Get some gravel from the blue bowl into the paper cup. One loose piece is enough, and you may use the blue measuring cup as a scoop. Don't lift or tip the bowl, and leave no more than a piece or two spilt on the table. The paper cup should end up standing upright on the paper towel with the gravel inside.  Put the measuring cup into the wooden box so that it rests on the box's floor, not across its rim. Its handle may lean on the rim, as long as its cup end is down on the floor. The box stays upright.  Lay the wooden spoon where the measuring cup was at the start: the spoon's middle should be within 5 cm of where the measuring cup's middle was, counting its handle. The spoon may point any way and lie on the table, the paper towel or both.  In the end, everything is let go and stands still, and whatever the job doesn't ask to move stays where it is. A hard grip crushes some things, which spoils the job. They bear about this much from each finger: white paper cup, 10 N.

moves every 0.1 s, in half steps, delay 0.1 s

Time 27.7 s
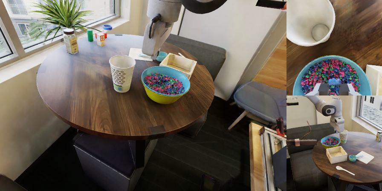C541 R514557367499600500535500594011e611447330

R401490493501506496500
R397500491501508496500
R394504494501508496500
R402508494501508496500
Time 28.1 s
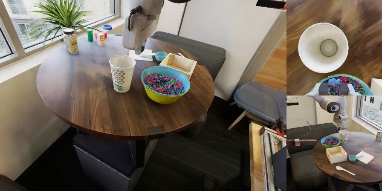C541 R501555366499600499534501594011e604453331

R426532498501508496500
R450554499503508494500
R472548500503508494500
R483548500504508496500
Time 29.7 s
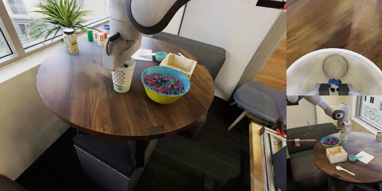C541 R491573365500600497535503594011e593469334

R492500503508506497500
R492498503508506497500
R493498501508506497500
R493500501508506497500
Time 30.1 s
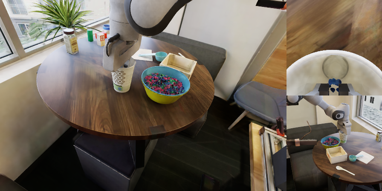C541 R491573365500600497535503594011e593470334

R496500501508504497500
R497500503506502497500
hold
R501500504
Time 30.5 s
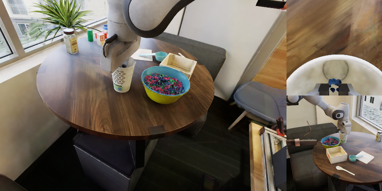C541 R489573365501600500537500593011e592470333

R504500504
hold
hold
hold
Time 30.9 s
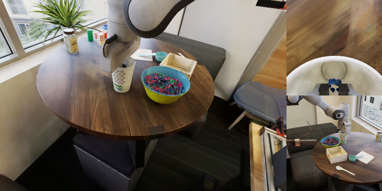C541 R490573366501600500538499593011e592471333

hold
R501498499500500500514
R501498499500500500508
hold
hold
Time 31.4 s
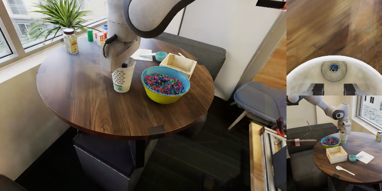C541 R490573366501600500537499593019e592470333

hold
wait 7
R500476500
R500456500
R506416511500498500500
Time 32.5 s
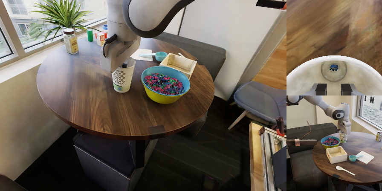C541 R490572366501600500538499593017e592470333

R513384521
R530378552499494501500
R548386577499492501500
R559432591497488500500
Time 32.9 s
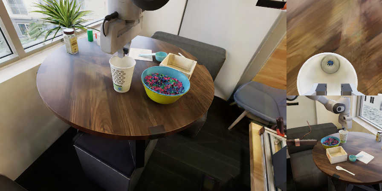C541 R490560368502600501538498592017e595465332

R563476593497488500500
R560508584494488500500
R544520552494490500500
R539526546496490501500
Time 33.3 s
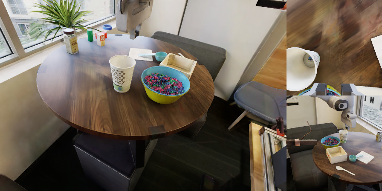C541 R499550385502600502536498593017e601460337

R536532549497488503500
R539538560496488504500
R529532551497490506500
R532538559497490506500
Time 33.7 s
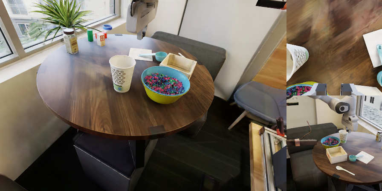C541 R505553393503600501534498594017e603460340

R532542562499490504500
R536548569499488504500
R528542555499490504500
R529544559499490504500
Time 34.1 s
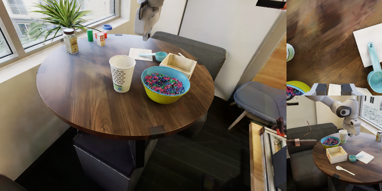C541 R510557402503600501532498595017e604461344

R529544565499490504500
R532546573499488504500
R523538559499490504500
R523538565500490506500
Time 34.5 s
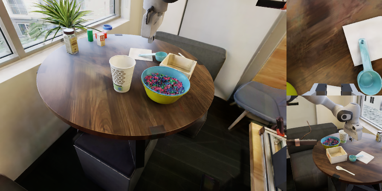C541 R516563410504600500530499595017e605464348

R518538565500490506500
R518538565500490506500
R515536562500490506500
R508530549500492506500
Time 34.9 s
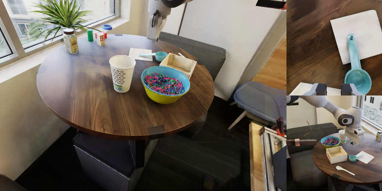C541 R521567418503600500528499596017e606466352

R503526542500492506500
R500524537500492506500
R499522533500492506500
R499520533500492506500
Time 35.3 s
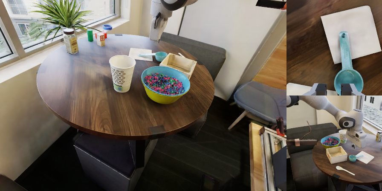C541 R523569423503600500527499596017e607468354

R500520531500492506500
R500520531500492506500
R500520531499492504500
R499518530499494504500
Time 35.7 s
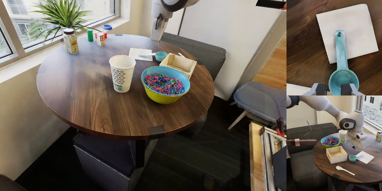C541 R525571425503600500527499596017e607470355

R496516524500494506500
R495514520499494504500
R495512514499494504500
R493510513499494504500
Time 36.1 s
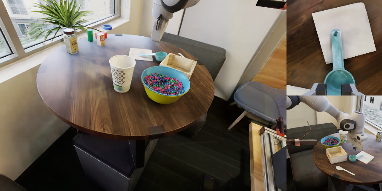C541 R525571427503600500527499596017e607471356

R493510513499494504500
R493510513499494504500
R494510511499494504500
R496508507
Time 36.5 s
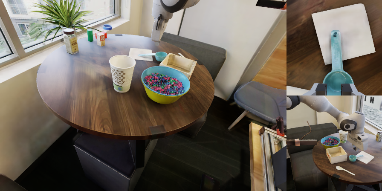C541 R525572428503600500525499597017e607471357

R496506504
R496502501
R496498499
R497496497
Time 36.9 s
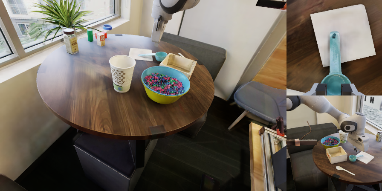C541 R525573429501600500524500597017e606473357

R500496497
R501498496
R501498496
R501498496
R501498496
hold
R504498499
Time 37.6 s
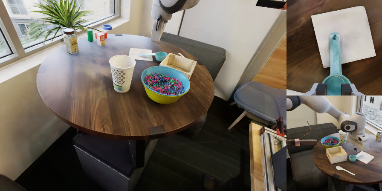C541 R524573429501600500523500597017e606473357

R504498499
R504498499
R504498499
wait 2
R503498497
R494520500500500500529
R487540504500498500529
R485560507500496500516
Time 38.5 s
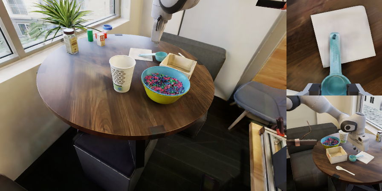C541 R524573429501600500523500597038e606474357

R483570512
R482570516
R479562519
R478550520501496501500
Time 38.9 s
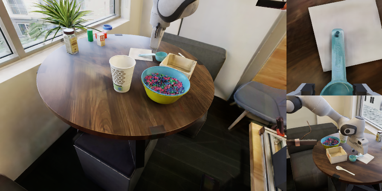C541 R524581428501600499523500597044e605477358

R479538519
R483532517
R485530516
R487530516
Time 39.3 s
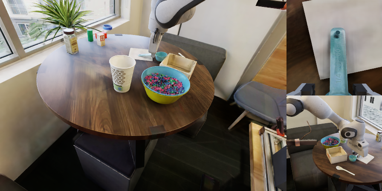C541 R523586429501600499522501598044e603481359

R487530516
R487528516
R486522514
R486518514
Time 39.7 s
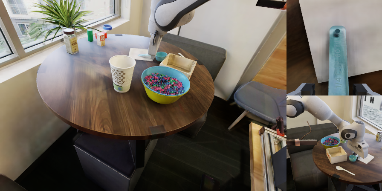C541 R523588429501600499522501598044e603483359

R487514513
R487512513
R487512513
R487512513
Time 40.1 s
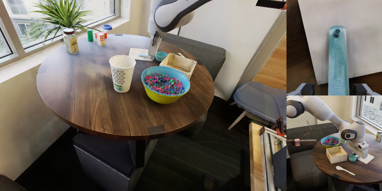C541 R523589429501600499522501598044e603484360

R490510513
R492508511
R494502509
R499498504
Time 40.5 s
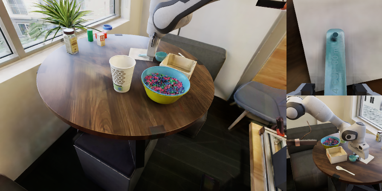C541 R521591430500600500521500598044e602486360

R501494501
R504494499
R506494497
R504496496
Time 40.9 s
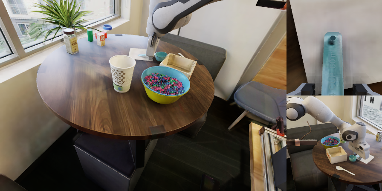C541 R521591431500600500521500598044e602488360

R504496496
R503496497
R503496497
R503496497
R503496497
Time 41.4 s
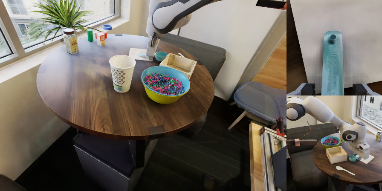C541 R521591431501600500521500598044e602488360

R503496497
R503496497
R503498497
R503500497
R503502497
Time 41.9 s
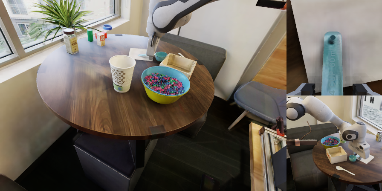C541 R521590431501600500521500598044e602487360

R503502497
R503500497
hold
hold
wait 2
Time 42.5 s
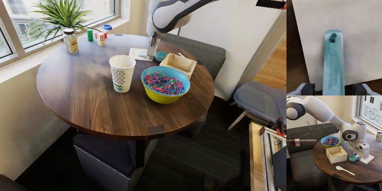C541 R521590430501600500521500598044e602487360

hold
hold
hold
R499502501500500500470
R499502501501500501470
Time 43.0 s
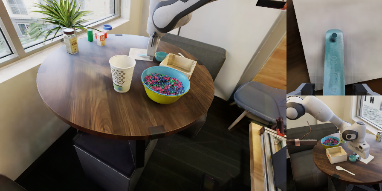C541 R522590430501600500521500598044e602487360

R499502501500500500484
R499502501500500500493
R499502501500500500493
R499502501500500500493
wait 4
R499480499
R499456499
R501426496500496503490
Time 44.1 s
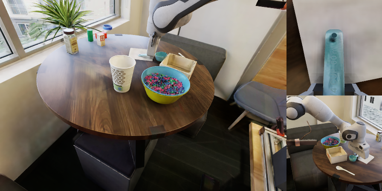C541 R521590431501600500521500598021e602486360

R504400490497492503490
R511392480494478506490
R519394474490462510490
R528404466489452514490
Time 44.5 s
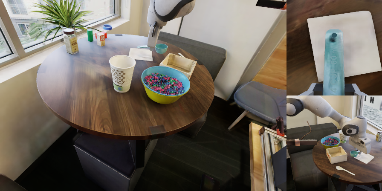C541 R520580431499600501518499598021e604481359

R535414459487450516490
R542424449486448517490
R543432439485448519490
R546446427485448521490
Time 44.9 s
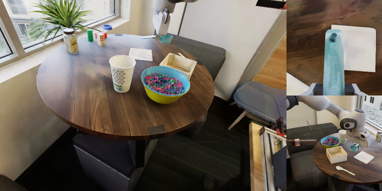C541 R522565427491600495491504599021e612468359

R549458422485448521490
R553476417488448521490
R556488414488450521490
R558502414488450521490
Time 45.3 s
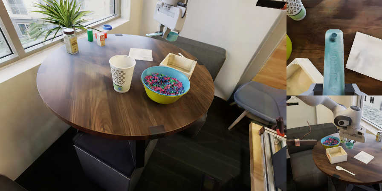C541 R528559417485598485464508593021e620458358

R557510416488450521490
R557516419489450523490
R556522423489450523490
R551528427489452523490
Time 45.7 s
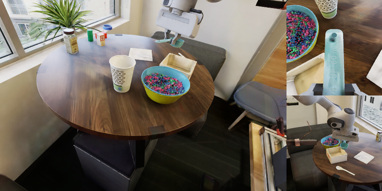C541 R534561405481595475440509579021e627453357

R549534430489452523490
R543544439488452524490
R538548447489454523490
R525540463490468519490
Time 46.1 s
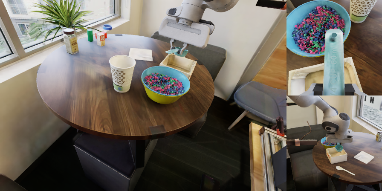C541 R541566395481592465421506561021e632452359

R512542476490476516490
R504544484492482514490
R500544489492486514490
R500542492493488513490
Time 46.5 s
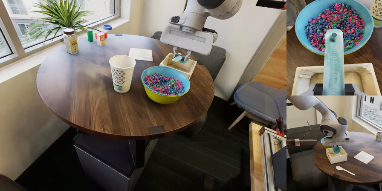C541 R545571391482590461413504549021e633453360

R500532494493492510490
R499528499494496509490
R497526500496498507490
R497526503496498507490
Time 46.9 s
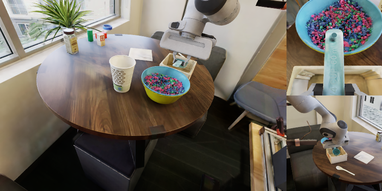C541 R545575390481589458411502545021e633455363

R497528503497500506490
R497530503497500506490
R497526506
R499522504
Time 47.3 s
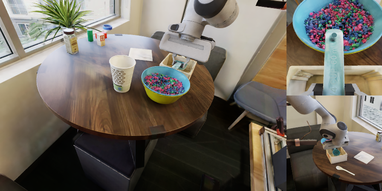C541 R545578390480589458411502545021e633457364

R500518506
R499514507
R499514507
R499512507
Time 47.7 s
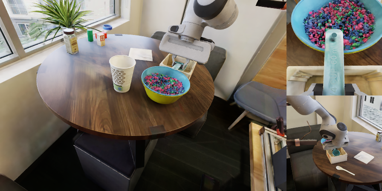C541 R545579389480588458411502545021e633457364

R499512507
R499510507
R497506506
R496502504
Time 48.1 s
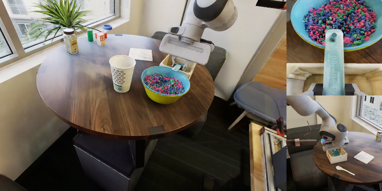C541 R545580390479588457410501545021e633458365

R496498501
hold
hold
hold
